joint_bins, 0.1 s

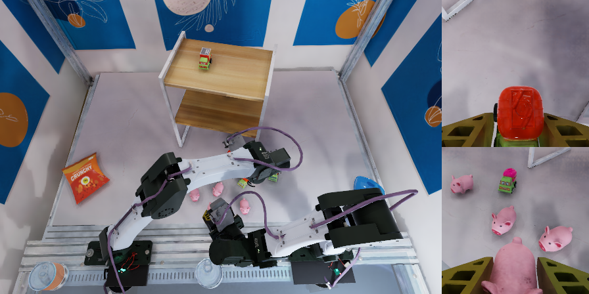R joints 95 91 29 18 56 37, 106 15 81, 78 49 -39, 54 -84 2, 31. L joints -67 132 113 -73 -44 -94, 277 -52 97, 62 31 -72, 43 -90 -1, 31. Camera -110 -11 850, 50 0 -87, -2 -100 -1

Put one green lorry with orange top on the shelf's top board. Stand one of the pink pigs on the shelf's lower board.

126 128 134 118 130 132 71 129 122 129 125 129 134 69
